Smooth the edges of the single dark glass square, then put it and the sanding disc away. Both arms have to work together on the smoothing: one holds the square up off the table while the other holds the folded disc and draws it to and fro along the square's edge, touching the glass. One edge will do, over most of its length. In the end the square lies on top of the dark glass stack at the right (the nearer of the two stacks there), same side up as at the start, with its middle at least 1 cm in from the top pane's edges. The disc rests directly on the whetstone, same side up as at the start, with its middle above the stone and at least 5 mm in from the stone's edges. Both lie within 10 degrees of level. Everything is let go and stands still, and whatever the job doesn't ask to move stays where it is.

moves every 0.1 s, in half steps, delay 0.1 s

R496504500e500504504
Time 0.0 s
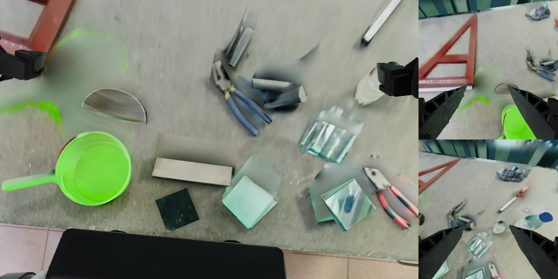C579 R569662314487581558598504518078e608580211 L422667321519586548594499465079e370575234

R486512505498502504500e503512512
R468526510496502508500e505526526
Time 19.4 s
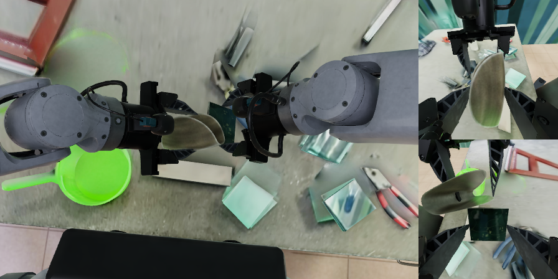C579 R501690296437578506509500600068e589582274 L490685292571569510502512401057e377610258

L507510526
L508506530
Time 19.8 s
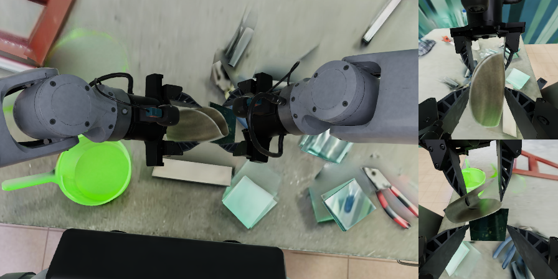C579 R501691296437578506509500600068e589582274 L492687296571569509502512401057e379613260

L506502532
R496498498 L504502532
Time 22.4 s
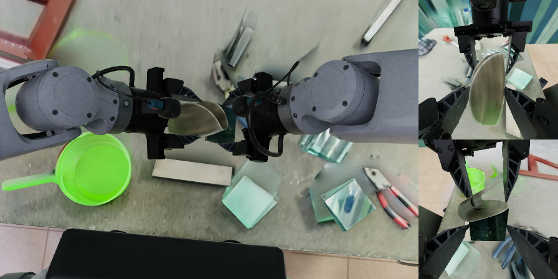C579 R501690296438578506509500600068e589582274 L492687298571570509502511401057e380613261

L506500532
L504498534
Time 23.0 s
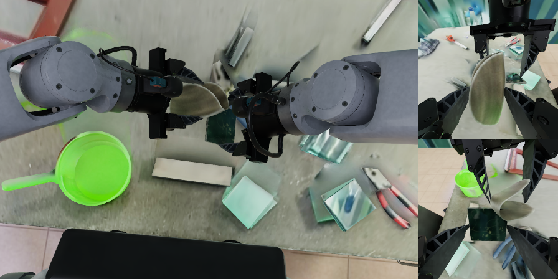C579 R501690296437578506509500600068e589582274 L492687306571570510502512401057e382615265

L499500476
L498502468
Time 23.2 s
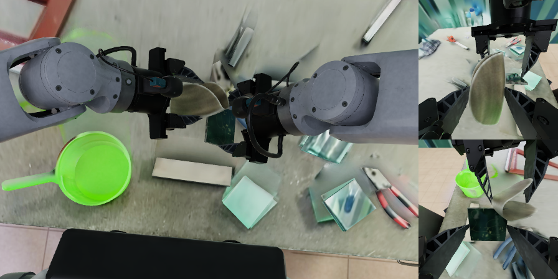C579 R501690295437578505509500600068e589582274 L492686305571569511503512401057e382614264

L498504466
L498506466
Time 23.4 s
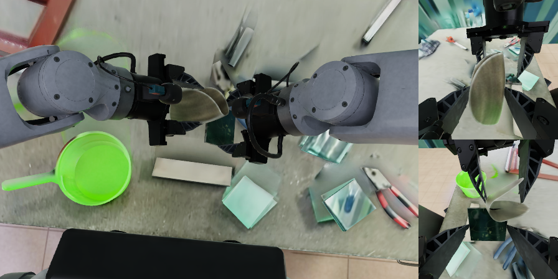C579 R501690295437578505509500600068e589582274 L492686303572569511503513401057e381614263

L496506466
L496506466
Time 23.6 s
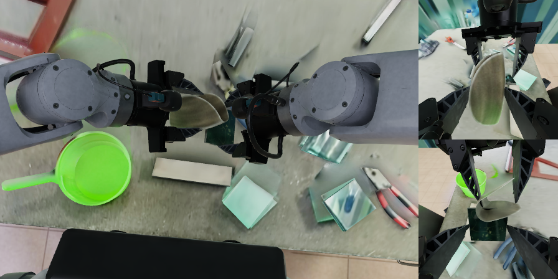C579 R501690295437578505509500600068e589582274 L492686300572569511503513401057e380613262

L496504466
L498504466
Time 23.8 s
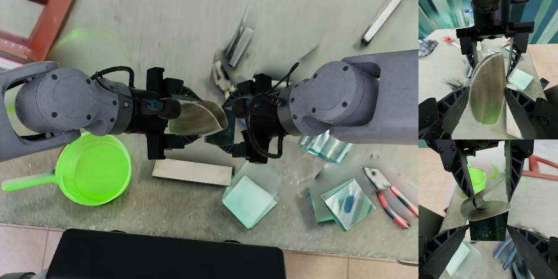C579 R501690295437578505509500600068e589582274 L492686297571569511503512401057e380613261

L498504470
L497504472
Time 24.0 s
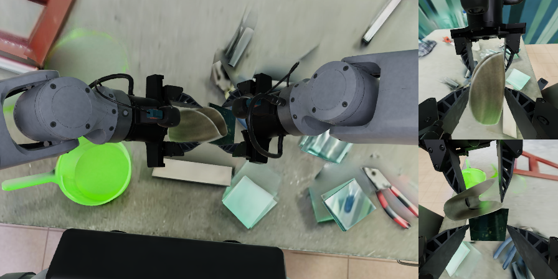C579 R501690295437578506509500600068e589582274 L492686294572569510503512401057e379612259

L499504490
L500504506
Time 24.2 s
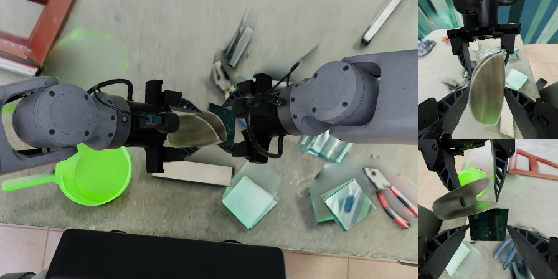C579 R501690295437578506509500600068e589582274 L492686292571569510502512401057e379612259

L503504522
L504502530
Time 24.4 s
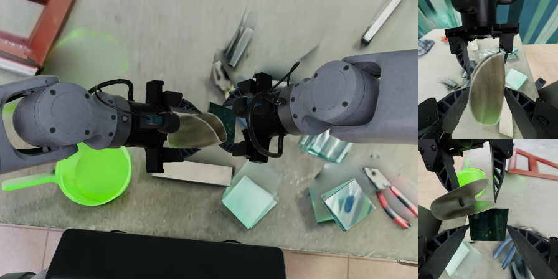C579 R501690296437578506509500600068e589582274 L492687293571569509502511401057e379612259

L504502534
L504500532
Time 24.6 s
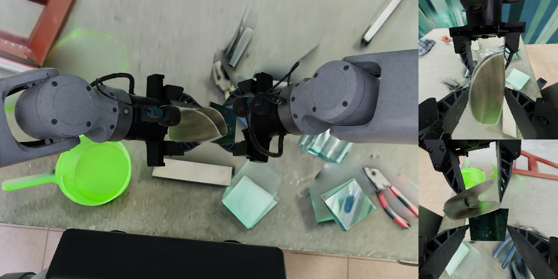C579 R501691296438578506509500600068e589582274 L492687296571569509502511401057e380613260

L504500532
L506500532
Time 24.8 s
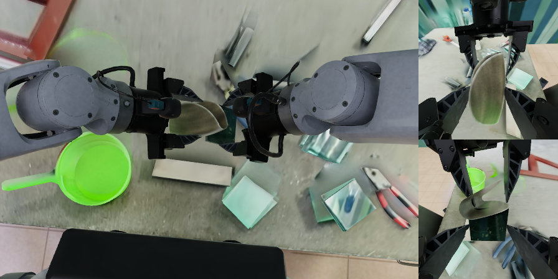C579 R501691296438578506509500600068e589582274 L492687298571570509502511401057e380613262

L506500532
L506500532
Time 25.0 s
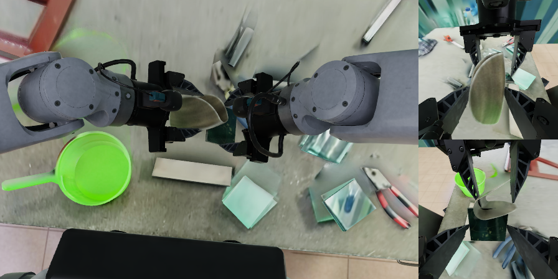C579 R501691296438578506509500600068e589582274 L492687301571570509502511401057e381614263

L504500530
L503498528
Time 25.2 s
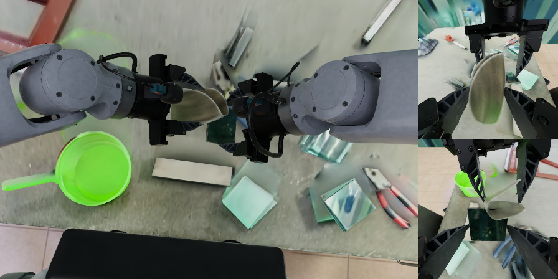C579 R501691296438578506509500600068e589582274 L493687304571570509502511401057e382615264

L502498508
L502500492
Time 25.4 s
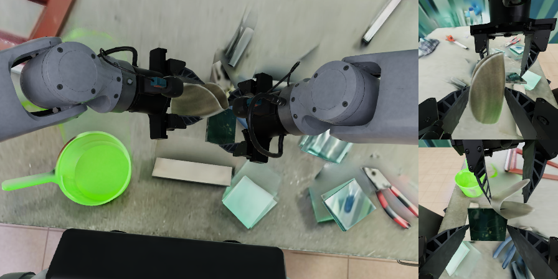C579 R501690295437578506509500600068e589582274 L493687306571570510502512401057e383615265

L499502476
L498504468
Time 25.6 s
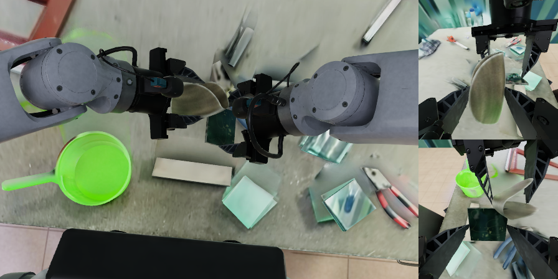C579 R501690295437578505509500600068e589582274 L493686305571569511503512401057e382615264

L498504466
L498504466
